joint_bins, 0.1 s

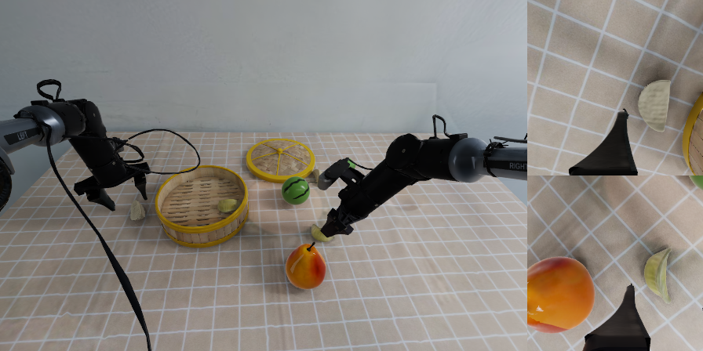R joints 14 108 -69 28 46 -54, 363 -131 58, 12 38 -92, 77 -62 -15, 58. L joints 8 118 -95 -5 66 -15, 431 335 65, 7 -6 -100, 40 -91 8, 65. Camera 12 33 502, 75 -2 -66, -2 -100 2

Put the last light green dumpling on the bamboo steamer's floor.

130 132 128 130 124 126 113 128 128 128 128 128 128 168
